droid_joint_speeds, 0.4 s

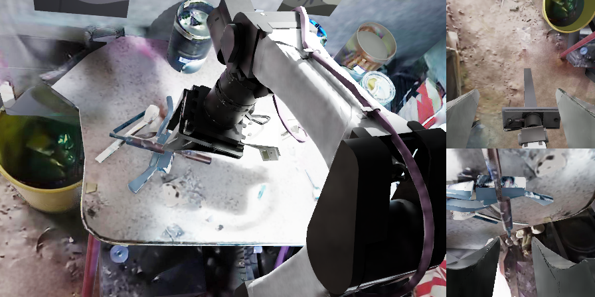R joints 7 96 69 -67 -10 112, 278 -135 95, -10 16 -98, -96 26 14, 35. L joints 10 86 110 -87 4 9, 277 272 315, 46 1 -89, 0 -100 -1, 87. Camera -3 7 711, 37 -31 -88, -12 -95 28

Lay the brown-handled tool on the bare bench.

[0.16, 0.04, -0.07, 0.17, 0.11, 0.02, 0.59, 0.00, 0.00, 0.00, 0.00, 0.00, 0.00, 0.00]
